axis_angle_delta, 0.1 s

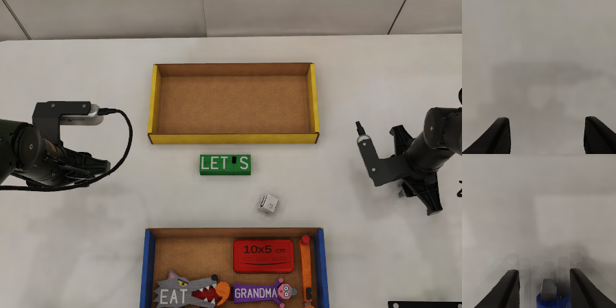R 290 -309 25, -2 0 -100, 97 26 -2, 30. L 270 269 127, 18 0 -98, -1 -100 0, 47. Camera -9 -11 857, 40 2 -92, 0 -100 -2

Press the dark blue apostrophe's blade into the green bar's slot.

right position: 0.2 0.0 4.4; rotation: -0.20 -0.97 -0.12 0.1; gripper: 3.0
left position: 0.0 0.0 0.0; rotation: -0.81 0.05 0.58 0.1; gripper: 4.8
